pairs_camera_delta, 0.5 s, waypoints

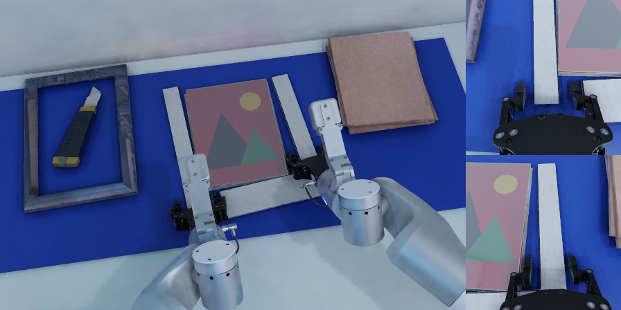R 137 1 1116, -18 -33 92, 97 -23 11, 49. L -63 86 1075, -17 -32 93, 97 -20 11, 57. Camera 1013, 0 -46 -89

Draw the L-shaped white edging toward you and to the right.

R: position x=+0 y=+1 z=+1 rotation rx=-0.5 ry=-0.2 rz=-0.1 grip=-16 | L: position x=-2 y=+0 z=+1 rotation rx=+0.2 ry=-0.3 rz=-0.3 grip=-16
